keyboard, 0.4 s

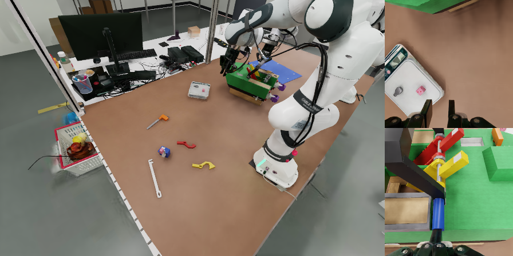R 561 590 1227, -39 75 -54, -81 0 59, 0. L 235 532 974, -15 98 9, 58 16 -80, 24. Camera 752, 5 74 67, 100 -7 0

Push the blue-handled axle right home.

L> a33 f9 s41 i1 q10 l2
